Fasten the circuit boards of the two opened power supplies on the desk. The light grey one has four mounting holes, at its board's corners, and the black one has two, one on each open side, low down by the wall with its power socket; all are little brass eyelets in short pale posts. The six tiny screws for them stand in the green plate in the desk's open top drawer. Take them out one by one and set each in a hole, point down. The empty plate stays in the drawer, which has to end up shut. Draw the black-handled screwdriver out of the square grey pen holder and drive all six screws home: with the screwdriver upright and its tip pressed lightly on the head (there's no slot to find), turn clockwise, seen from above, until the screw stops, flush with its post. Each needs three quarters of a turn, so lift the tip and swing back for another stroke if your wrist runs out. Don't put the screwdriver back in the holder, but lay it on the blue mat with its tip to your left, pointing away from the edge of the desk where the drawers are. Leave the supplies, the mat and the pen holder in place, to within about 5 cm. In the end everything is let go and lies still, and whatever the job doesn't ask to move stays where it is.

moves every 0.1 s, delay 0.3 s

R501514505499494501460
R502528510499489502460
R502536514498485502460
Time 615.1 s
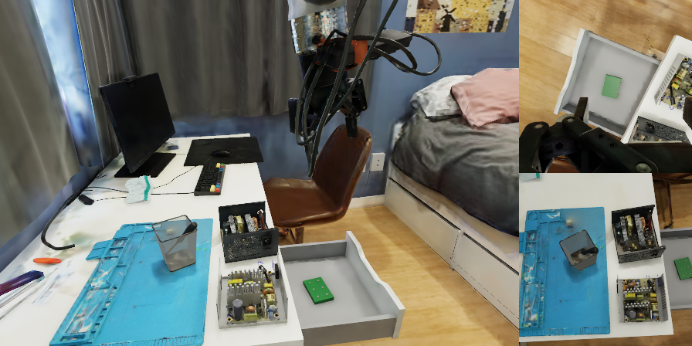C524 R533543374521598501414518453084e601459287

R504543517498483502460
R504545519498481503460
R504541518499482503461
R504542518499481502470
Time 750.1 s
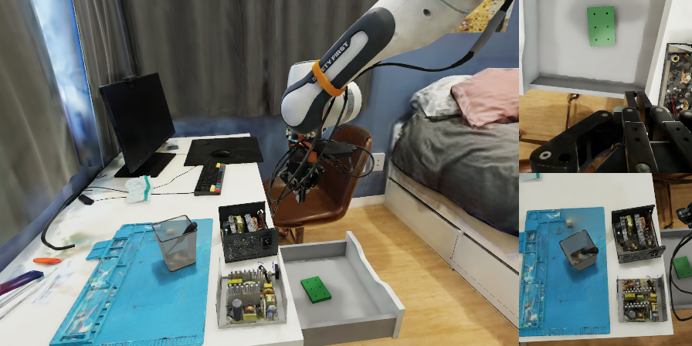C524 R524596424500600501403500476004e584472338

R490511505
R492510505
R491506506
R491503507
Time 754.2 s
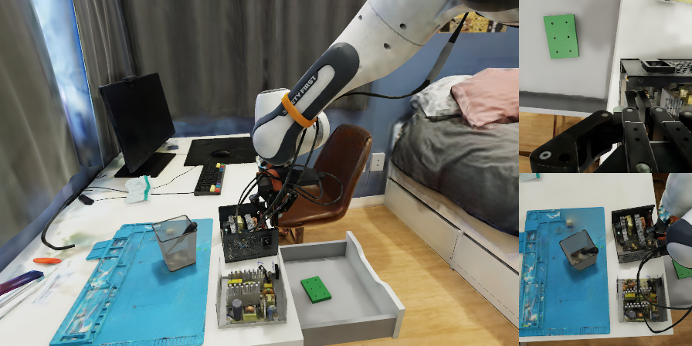C524 R507611416501600500402501478004e574480344

R494521506
R494518506
R494516506
R494516506
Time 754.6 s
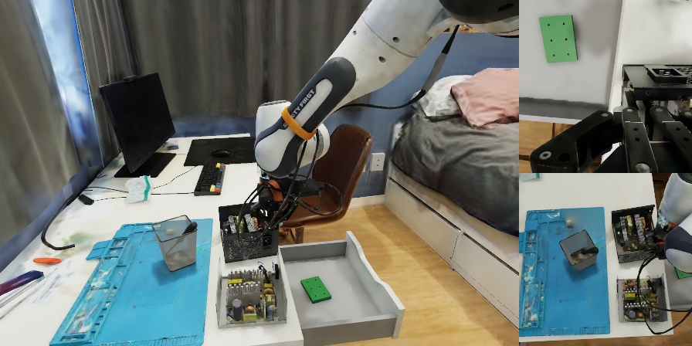C524 R507617416501600499402501479004e573483346

R494514506
R493514506
R493514507
R493512507
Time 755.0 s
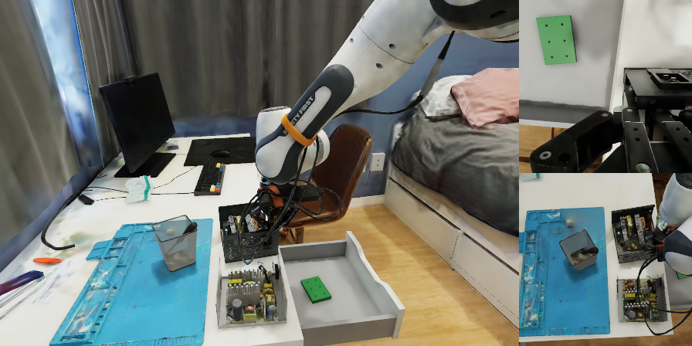C524 R507621415501600499402501478004e572484347

R494510507
R493508507
R493506508
R493506508
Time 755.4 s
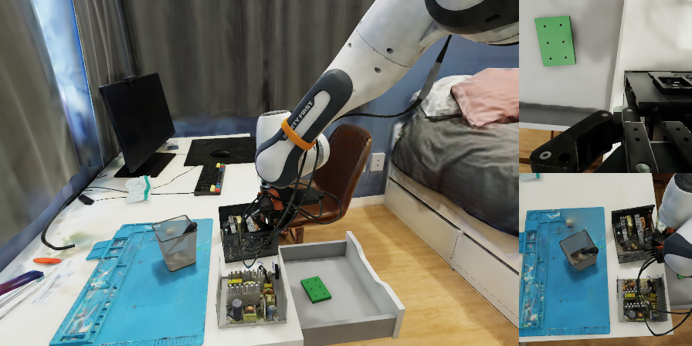C524 R507623415501600499402501478004e572485348

R493506507
R494506506
R496505504
R498503503
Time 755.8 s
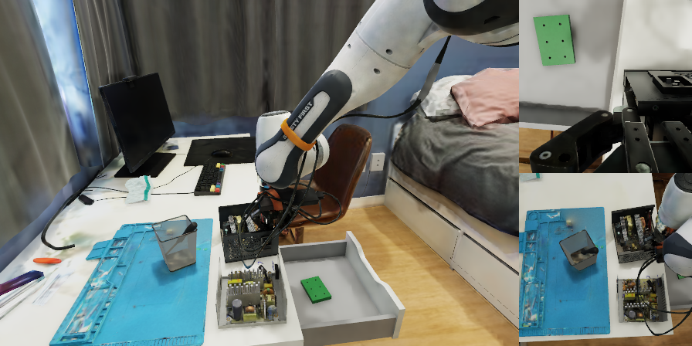C524 R507623416501600500402500478004e572486348

R499501502
hold
hold
R501498499
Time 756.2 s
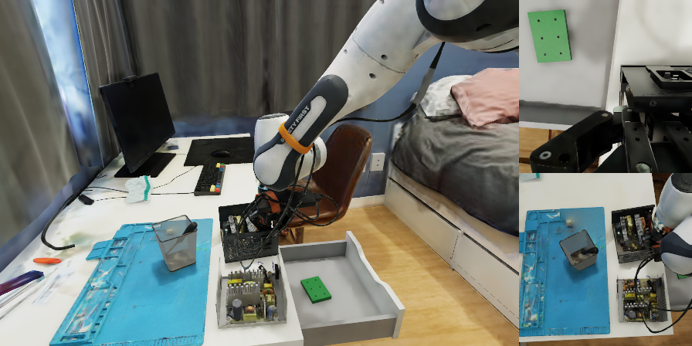C524 R505625417500600500402500479004e571487350

R501499498
R501499498
R501499498
R502499498
R502499499
R502499499
R502499499
R502499499
R502499499
R502499498
R501499498
R501499498
R501498499
R501498499
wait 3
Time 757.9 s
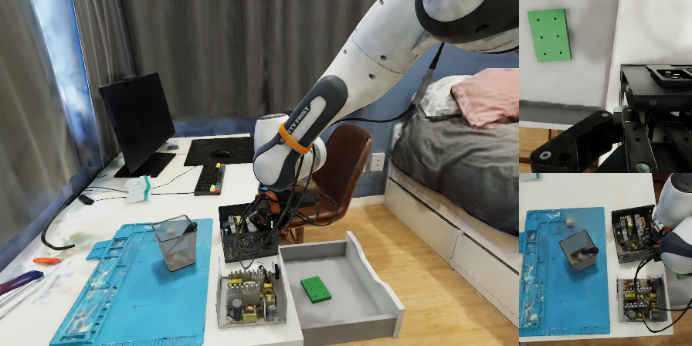C524 R505625417500600500402500479004e571487350

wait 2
R500502500
R500503499
R500504499
R500505500
R499505501
R499505502
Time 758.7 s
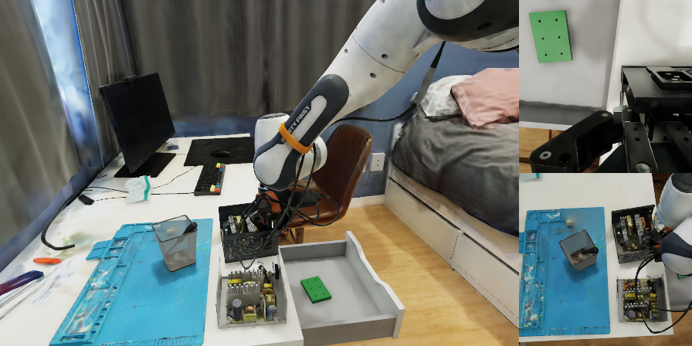C524 R506625417500600500402500478004e571487349

R498505502
R498505502
R498504502
R498504503
R497504503
R498504503
R498504502
R498504501
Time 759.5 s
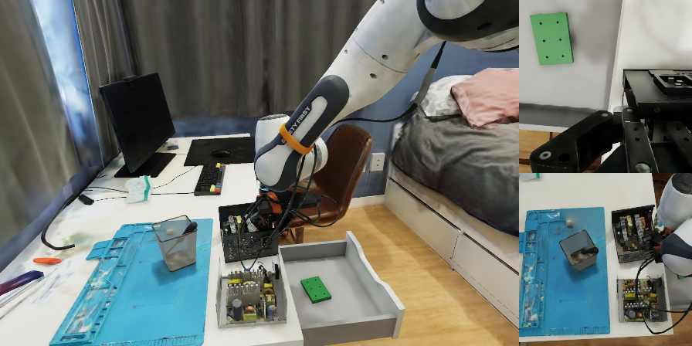C524 R506625416501600500402500478004e571487349

R498504501
R499503501
R500502501
hold
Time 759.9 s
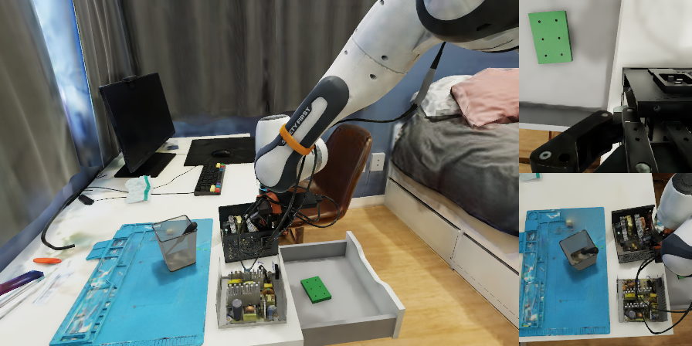C524 R506626417500600500402500478004e571487350

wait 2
R500499500
hold
R500499500499500500514
R500499500499500500511
R500497500499500500510
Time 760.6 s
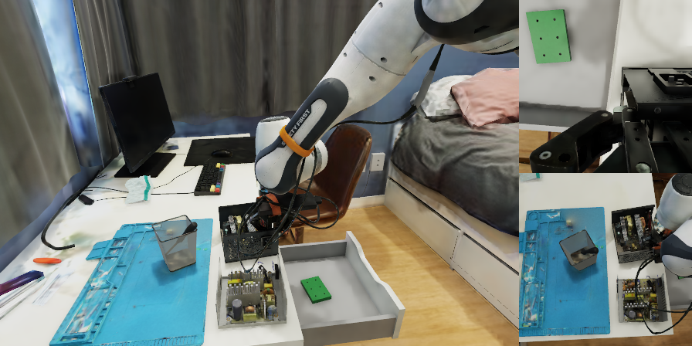C524 R506626417500600500402500479004e571488350

R500495499
R500487499
R500479499
R500460498
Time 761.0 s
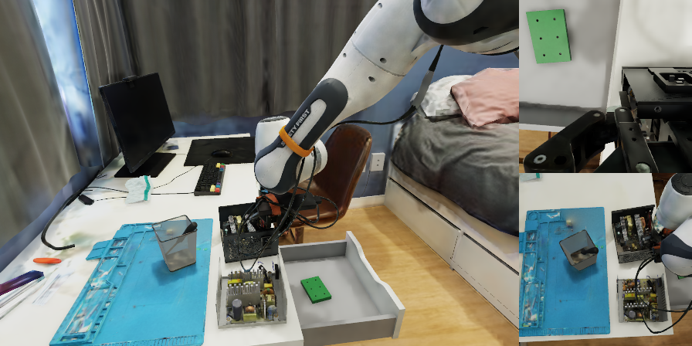C524 R506626417500600500402500479015e571488350

R501443496
R510435494499500506486
R520434492497501511486
R537456491497500513489
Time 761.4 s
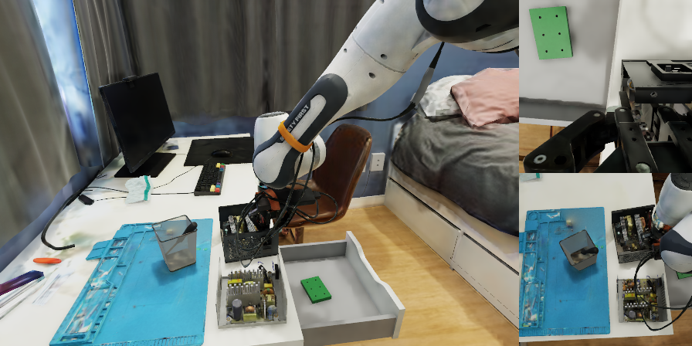C524 R505622418501600500402501479015e572486349

R551478489497499512500
R556495488498498512500
R542501487499498510500
R540504488500498510500
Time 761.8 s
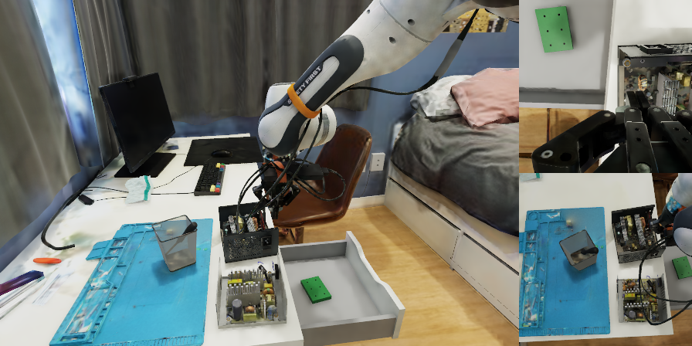C524 R509607420492600499402492482001e578479344

R539504489501499511500
R543504490501499512500
R538502492502499510500
R541502493502499509500
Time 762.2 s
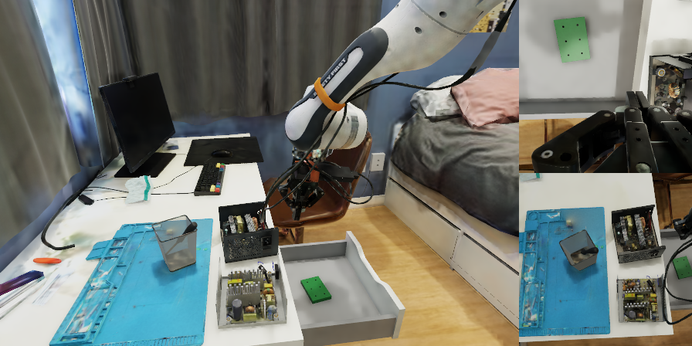C524 R523608419483598495403483483001e586475342

R541502493502499510500
R545504493502499511500
R539502494502500509500
R541504495502500509500
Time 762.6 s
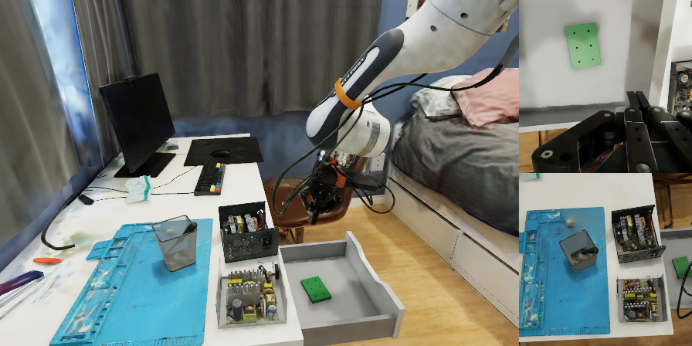C524 R534612419473596493405473484001e593474343

R541505495502500509500
R545506494502500510500
R538506494502499508500
R538507493501499509500
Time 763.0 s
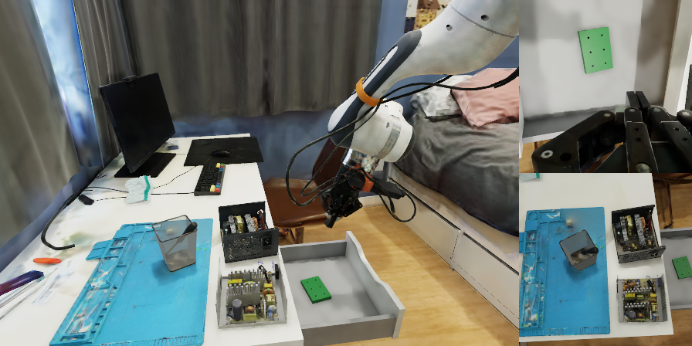C524 R544614419465593492408464485001e598473343

R538508493500499510500
R541509494500499511500
R535508495501500510500
R535510496501500510500
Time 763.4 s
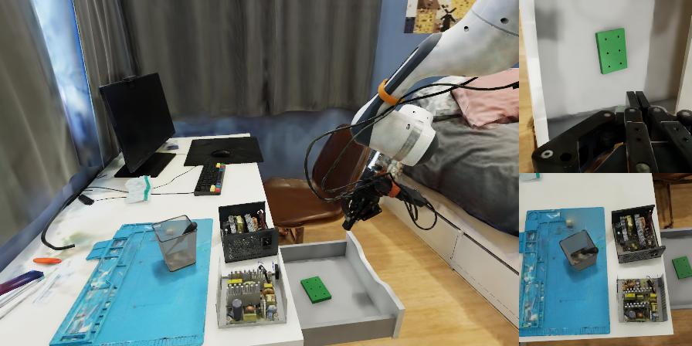C524 R557616419458590493411457486001e605474344

R535511497501500511500
R538513498500500512500
R532511500501500510500
R531516502501500512500
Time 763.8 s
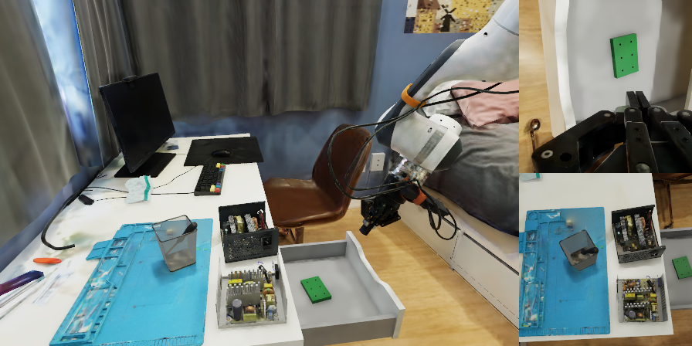C524 R570620417449586492415448488001e613476345

R530521502501501513500
R531526502500501514500
R526522503501501512500
R521528504501501513500
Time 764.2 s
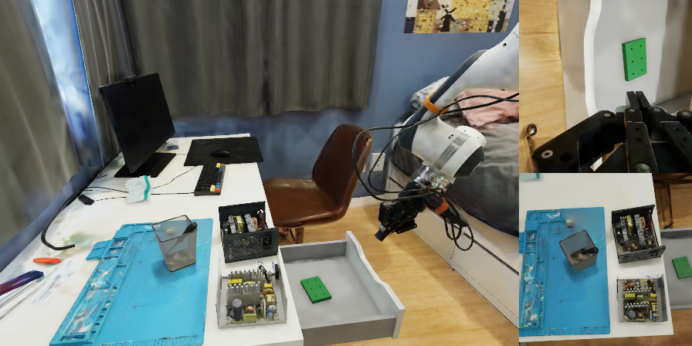C524 R581624417441581491420441489001e621480348

R517533504501501514500
R515538504501501515500
R512532504501501513500
R507536505502501513500
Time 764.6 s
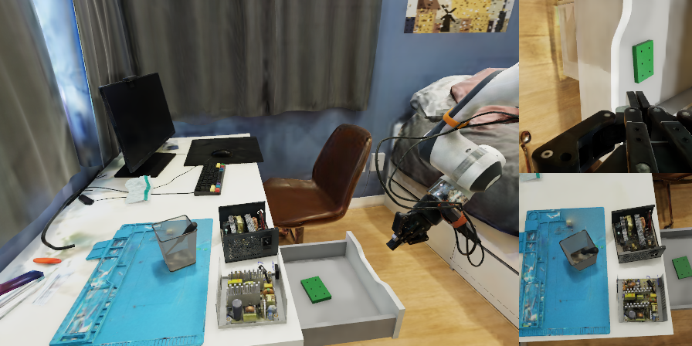C524 R589632416433573490427432492001e630488353

R501538505502501513500
R498540505502501514500
R497534505502501512500
R491527505502501509500
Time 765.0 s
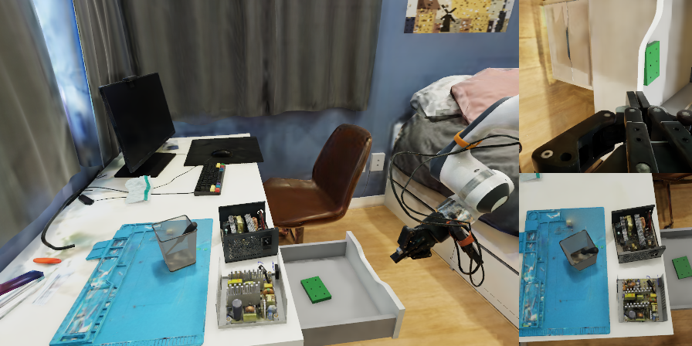C524 R593643416425565489435424494001e638501358

R486518505503501506500
R483511504503500504500
R482506504503500503500
R485504505504500502500
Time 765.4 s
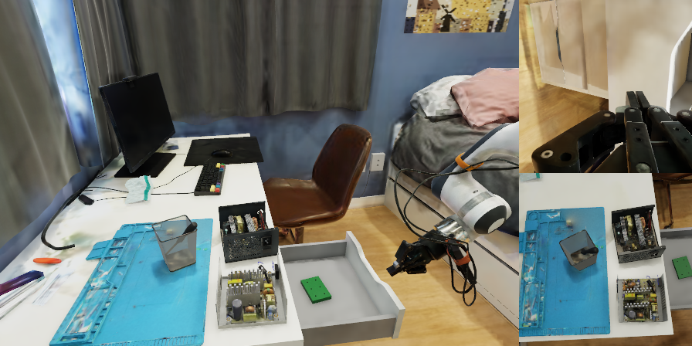C524 R591655415419557489443418496001e643513362

R487503505504501501500
R489504505504501501500
R490504505504501500500
R491505505504502500500
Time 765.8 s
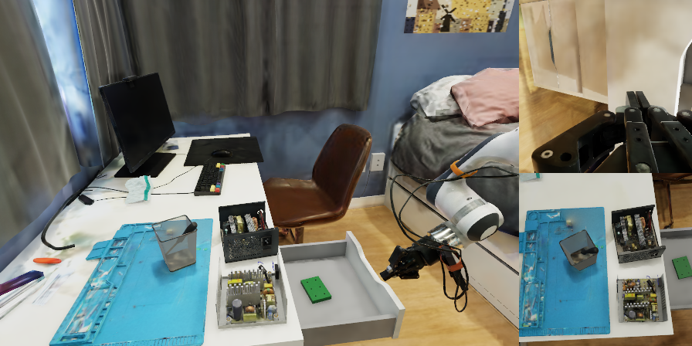C524 R586657415417554488446416497001e643518364

R491506506504502500500
R493504506504502500500
R495503506504501499500
R497501506504501499500
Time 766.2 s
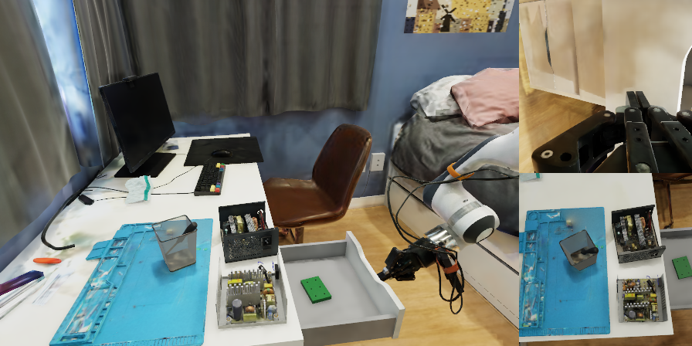C524 R584659415416553488447415497001e643519364

R498500506504501499500
R498500506504502499500
R499500506504502499500
R499500504503501499500
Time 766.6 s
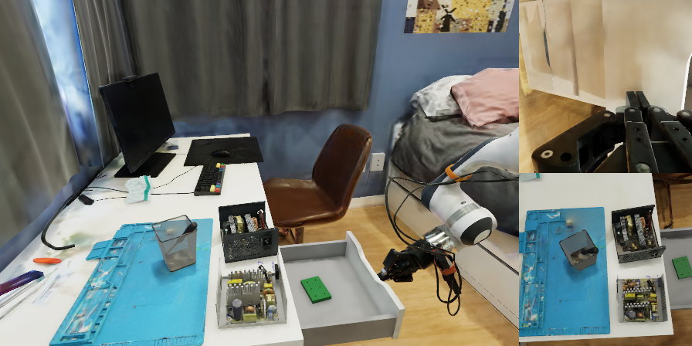C524 R582660414416553488447415497001e643520365

hold
R499499498
R499499498
R500498498
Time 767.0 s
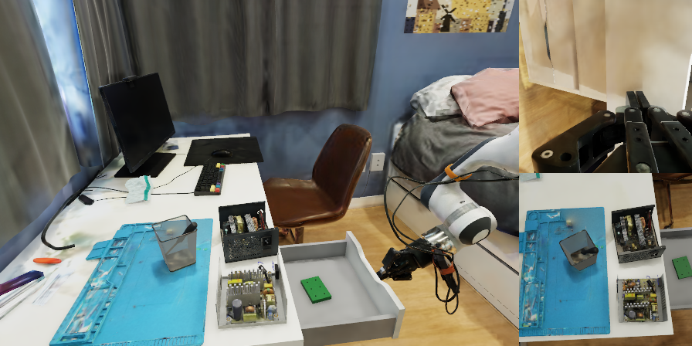C524 R582660416416554490447416495001e643520365

R500498498
R501498499
R501498499
R501497500
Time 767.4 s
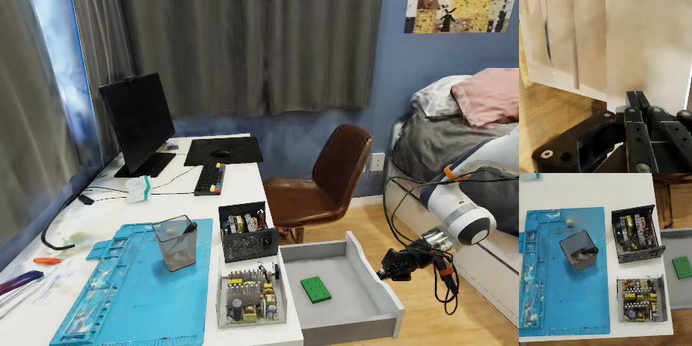C524 R582660416416554491446416494001e643520365

R501497500
R501498500
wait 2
R494500498
R488500498
R482500498
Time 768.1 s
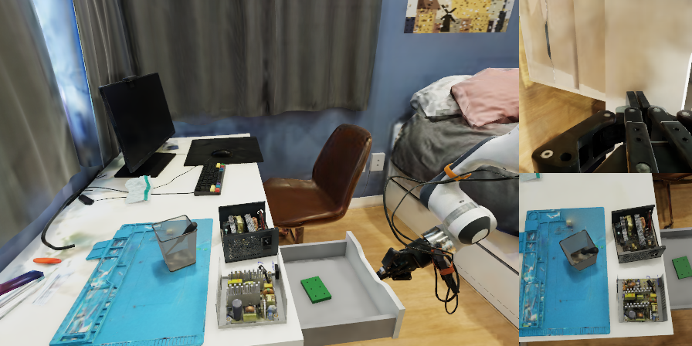C524 R582659416416554491446416494001e642520365

R479501498
R471501497
R461500496
R451500494
R444500493
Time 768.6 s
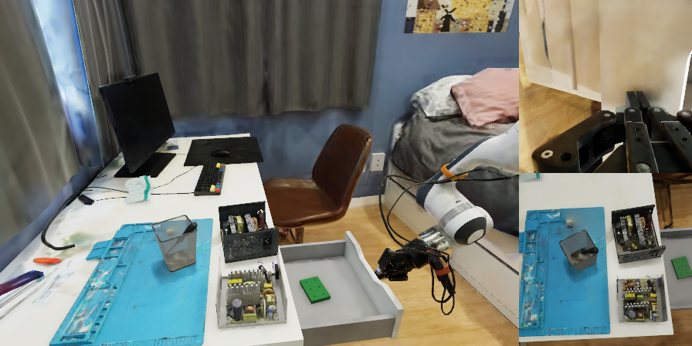C524 R578659416417554491446416495001e641519365

R441500493
R455500495
R456500495
R455501496
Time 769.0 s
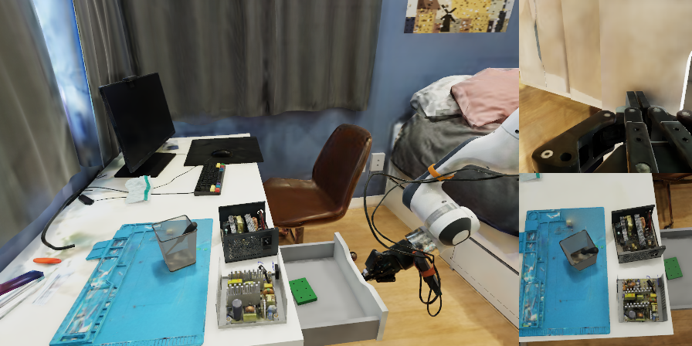C524 R567660414417555491445417495001e638519367

R450501496
R457502497
R452502496
R450502497
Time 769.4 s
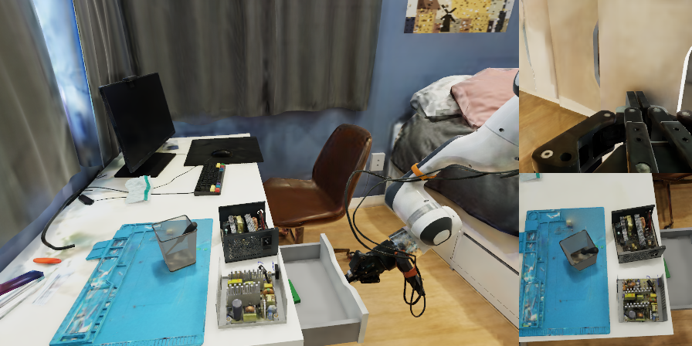C524 R556659413418556491444417494001e634519369

R445502496
R454502497
R451502497
R450502498
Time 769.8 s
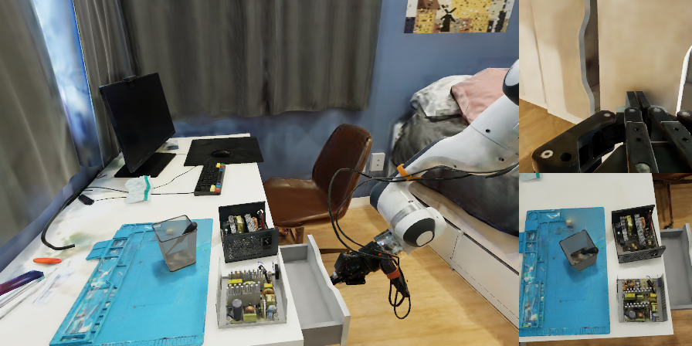C524 R545659411418556491444417494001e630520371

R446502498500501503500
R454503499500500503500
R455503500500500503500
R459504502500501503500
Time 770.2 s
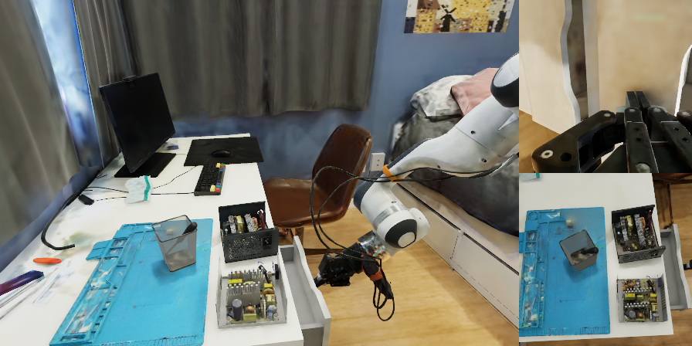C524 R534659410418556490444417494001e626522372

R468504504500501503500
R469504504500501503500
R471504505500501503500
R472504505500501503500
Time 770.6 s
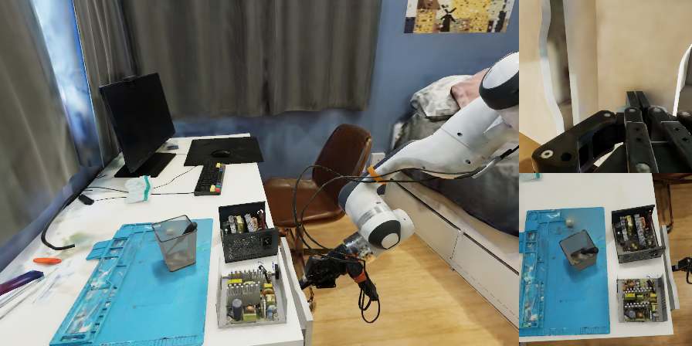C524 R523658407418557490444418494001e622524374

R474504506500501503500
R475504506500501503500
R477504506500502503500
R479504506500502503500
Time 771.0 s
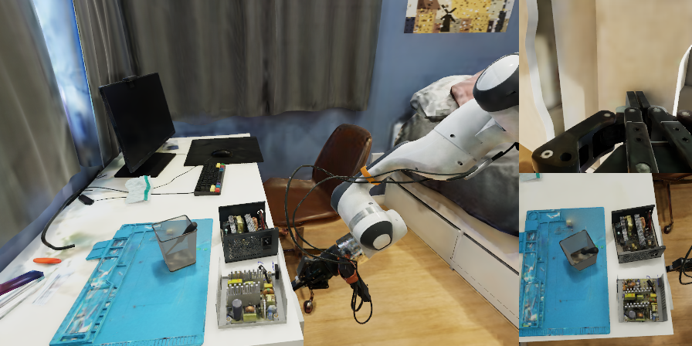C524 R518658407418556490444417494001e619525375

R481504506500502503500
R481504507500501503500
R481504507
R481504507
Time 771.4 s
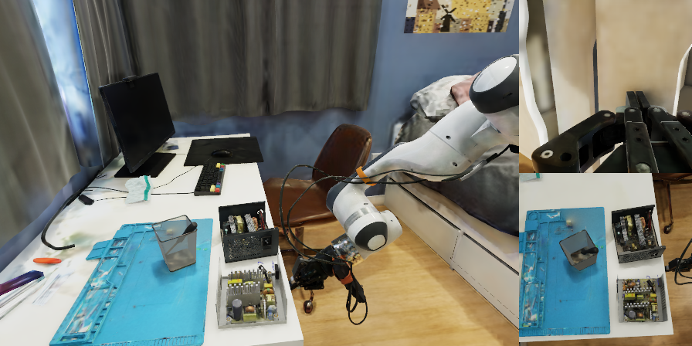C524 R515658406418556490444417494001e618526375

R483504507
R485504507
R486504507
R487504507
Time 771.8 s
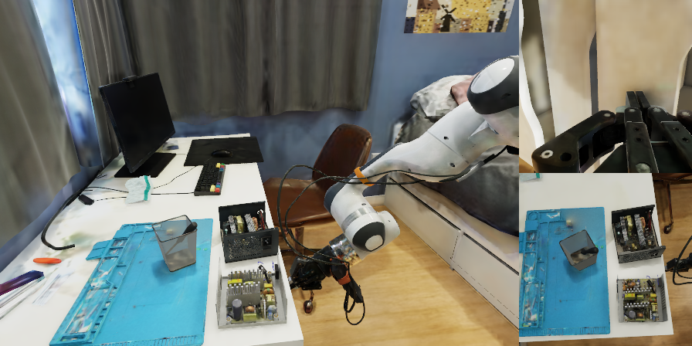C524 R513658406418556489445417494001e617527376

R488504507
R491503506
R495502504
R496499501
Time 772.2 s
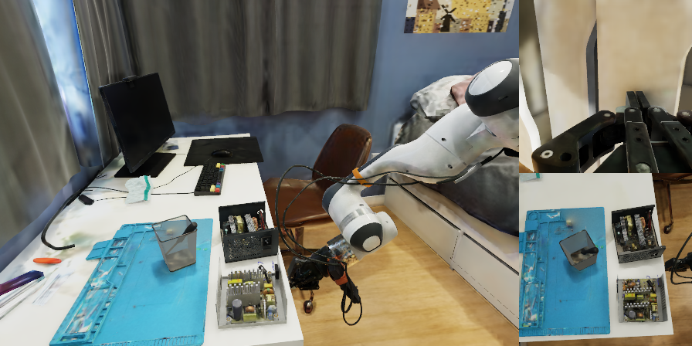C524 R511659407417555490445416494001e617528376

R496498499
R497497499
R497497498
R516482501
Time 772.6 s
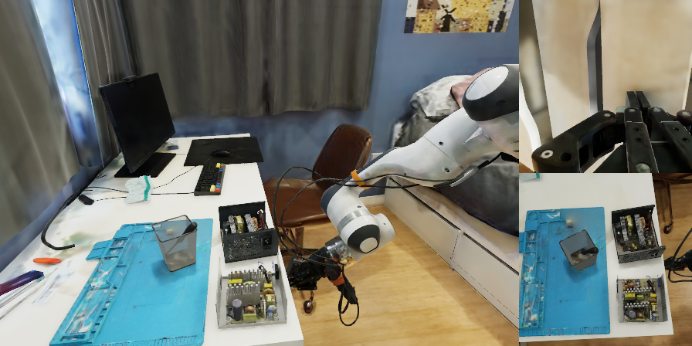C524 R510660408417555491446416495001e617530376

R535467503
R546450504501500498500
R556437501500499495500
R548447494499499494500
R540448487498498486500
R532450483498498479500
